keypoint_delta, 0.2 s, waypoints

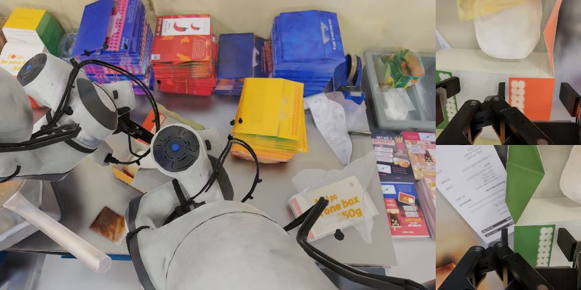R -89 692 271, -9 94 32, -88 -22 43, 62. L -199 693 335, 31 94 9, -82 22 52, 66. Camera 753, 1 91 41, 100 -1 0

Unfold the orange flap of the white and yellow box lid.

R500500500480495509524508488 L499501499524494483476507514
